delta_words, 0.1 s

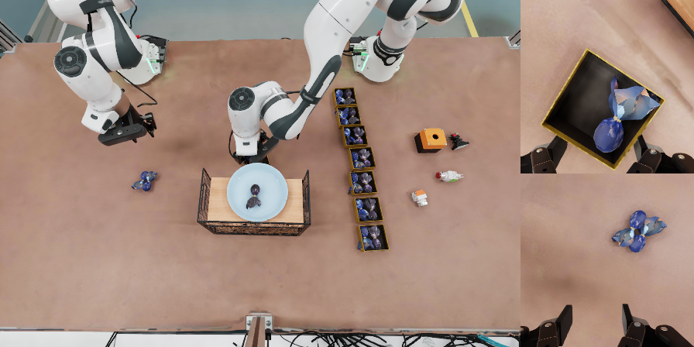R -414 783 429, 0 100 0, -95 0 -32, 57. L -51 919 419, 2 100 -1, -70 0 -71, 75. Camera 934, -2 94 35, 100 2 0

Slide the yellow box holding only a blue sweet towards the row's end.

R close 1 L right 56 up 9 away 15 tipleft 1 close 1
